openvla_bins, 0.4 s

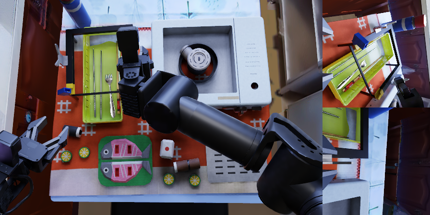R -70 -155 771, -4 -60 80, 100 -8 -1, 25. L -283 51 728, 34 -65 68, 92 39 -9, 60. Camera 843, -2 -19 -98

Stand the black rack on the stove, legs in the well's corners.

128 128 130 129 128 128 0 128 128 128 128 128 128 143
